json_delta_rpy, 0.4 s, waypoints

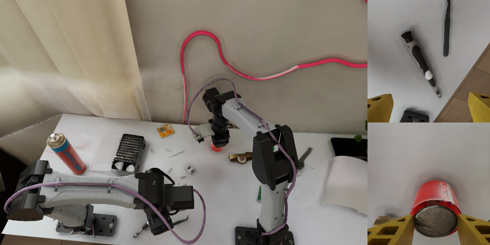R 346 -134 68, -3 -3 -100, 95 32 -4, 39. L 37 53 122, -1 0 -100, -91 -43 1, 70. Camera -95 -19 878, 53 2 -85, 8 -100 2

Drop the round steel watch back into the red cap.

{"right": {"position": {"x": 5.0, "y": -11.6, "z": 6.0}, "rotation": {"roll": 1.2, "pitch": -2.1, "yaw": 0.6}, "grip": 0.36}, "left": {"position": {"x": -0.4, "y": 0.1, "z": 0.6}, "rotation": {"roll": -0.1, "pitch": -0.2, "yaw": 0.6}}}
